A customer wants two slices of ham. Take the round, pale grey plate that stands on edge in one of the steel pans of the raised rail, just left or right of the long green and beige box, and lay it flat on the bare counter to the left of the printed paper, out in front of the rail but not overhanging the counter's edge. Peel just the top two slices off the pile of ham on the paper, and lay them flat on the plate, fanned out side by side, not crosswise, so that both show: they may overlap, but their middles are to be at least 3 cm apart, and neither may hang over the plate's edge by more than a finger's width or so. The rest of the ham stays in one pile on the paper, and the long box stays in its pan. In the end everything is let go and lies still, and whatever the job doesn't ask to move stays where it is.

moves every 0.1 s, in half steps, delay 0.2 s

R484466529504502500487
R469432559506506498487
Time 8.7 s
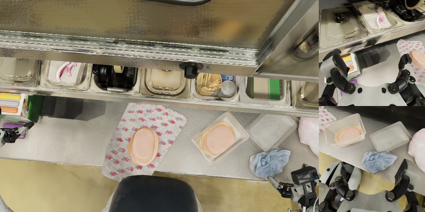C575 R607743261474557578596504529121e586744154 L388710304545530584589496454120e385749204

R458412574510504495478e570464527
R456412574510504495485e577456532
R457420572508504495477
R456418576510504495484
R454422580510504495475
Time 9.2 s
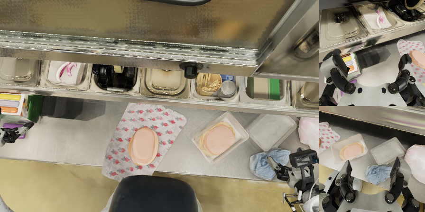C575 R600726275479553582597503522094e599738161 L388710304545530584589496454120e385749204

R450424582511504493483
R448432584511506493474e567438587
R446436584510506495482e559424590
R445436589510504495473
R449440588510506495482
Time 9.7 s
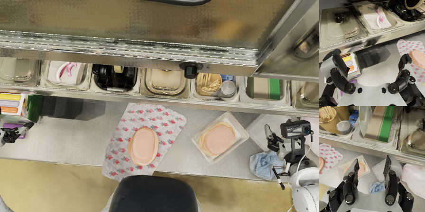C575 R589707296487546588599499515057e616724178 L388710304545530584589496454120e385749204

R468468553506504496489
R487492515
hold
hold
hold
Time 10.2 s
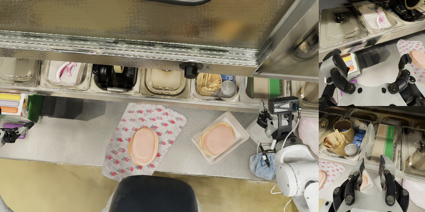C575 R581698309491541591599495512036e623706192 L388710304545530584589496454120e385749204

R500502506498500500500e502490506
R502506520494506498500e506466520
R501512538490512495500e505438542
R490520555487514491500e503416564
R481530564485516489500e492406583
R473534566485518487500e481404594
R463534565487516485500e470416601
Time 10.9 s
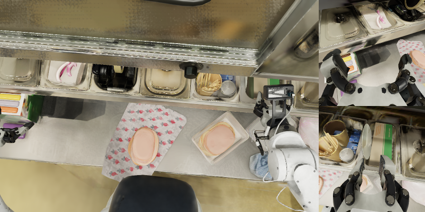C575 R581701317501547588600493502036e624695201 L388710304545530584589496454120e385749204

R456536556489512487500e463434595
R457530543493508491500e466454577
R470520526498504494500e476474548
R485510511e490490521
R496504502
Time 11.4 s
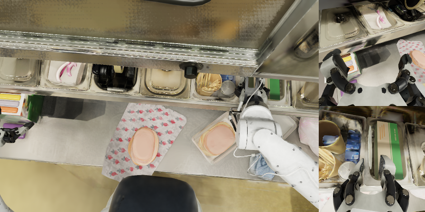C575 R574707330516553583598483491036e618678221 L388710304545530584589496454120e385749204

hold
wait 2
R503506512
R504510524
R504510520
R502510520498500498500
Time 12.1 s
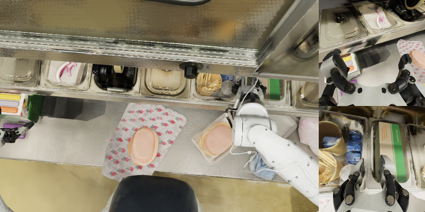C575 R573709333517553583598482491036e616677224 L388710304545530584589496454120e385749204

R502508524
R502508520
R502510520
R502508524
R502506520
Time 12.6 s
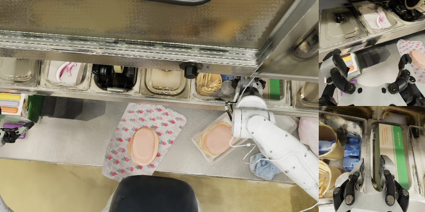C575 R574711338518554582598481491036e614677227 L388710304545530584589496454120e385749204

R501502510500498500465
R498500502500498500465
R498498500500500500478
hold
hold
